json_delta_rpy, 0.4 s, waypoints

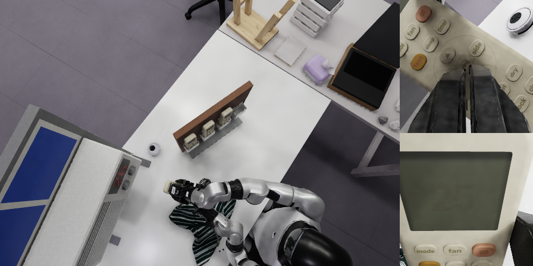R 423 62 204, 64 18 -75, 29 -96 1, 46. L 372 52 183, 96 -16 -21, -26 -67 -69, 0. Camera 352 8 1089, 12 -19 -97, -85 -53 0

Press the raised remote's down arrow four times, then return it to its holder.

{"right": {"position": {"x": 0.0, "y": 0.0, "z": 0.1}, "grip": 0.00}, "left": {"position": {"x": 2.4, "y": -1.0, "z": -8.2}, "rotation": {"roll": 0.3, "pitch": 1.3, "yaw": 0.2}}}
